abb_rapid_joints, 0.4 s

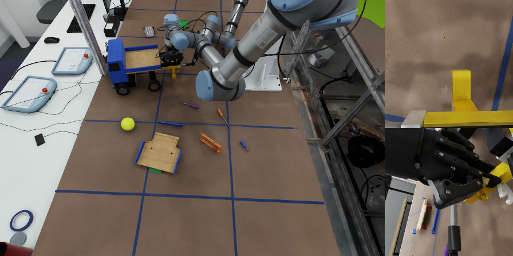R joints 20 -58 76 0 86 89, 414 30 119, 38 83 -42, 12 -49 -86, 0. L joints -35 -146 -72 -95 -112 -167, 540 20 77, 5 -2 -100, 98 21 5, 20. Camera 379 1118 998, 2 -57 -82, -100 -3 0
T_ROB_R: MoveAbsJ [20.0,-58.3,76.4,-0.3,86.3,88.6], vmax, fine, tool0;
T_ROB_R: g_MoveTo 0.0;
T_ROB_L: MoveAbsJ [-35.4,-146.1,-71.8,-94.9,-111.7,-167.4], vmax, fine, tool0;
T_ROB_L: g_MoveTo 20.4;

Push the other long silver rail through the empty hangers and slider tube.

T_ROB_R: MoveAbsJ [21.5,-56.7,74.3,0.3,87.7,89.1], vmax, fine, tool0;
T_ROB_L: g_MoveTo 0.0;
